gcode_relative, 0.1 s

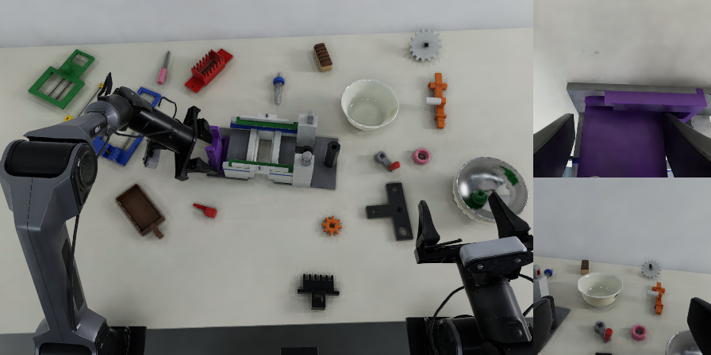R 186 -286 229, 99 7 -11, 8 -99 8, 100. L 382 126 33, -8 -64 -76, 99 -11 -2, 63. Camera -17 -1 830, 40 1 -92, -2 -100 -2

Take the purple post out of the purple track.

T2 G91 G1 X-1.8 Y-0.3 Z0.4 A0.0 B0.0 C0.0 S61.7
